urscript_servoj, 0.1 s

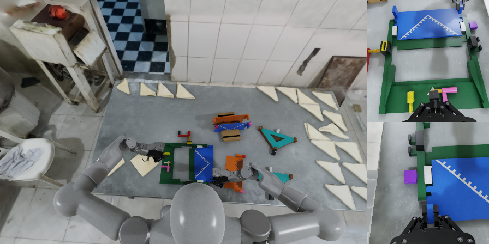R joints 59 80 -91 -120 37 13 39, 268 -136 30, 2 66 -75, 100 -4 -1, 10. L joints -94 61 113 -92 -53 3 -57, 395 155 107, -3 -71 -71, -100 4 0, 0. Camera 14 45 1227, 49 -1 -87, -1 -100 0
servoj([1.0261, 1.3986, -1.5923, -2.1029, 0.6514, 0.2341, 0.6851]) # right
rq_move(219) # right
servoj([-1.6357, 1.0655, 1.9808, -1.6092, -0.9195, 0.0494, -0.9893]) # left
rq_move(255) # left

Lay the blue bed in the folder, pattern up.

servoj([1.0233, 1.4018, -1.5955, -2.1050, 0.6436, 0.2272, 0.6774]) # right
rq_move(154) # right
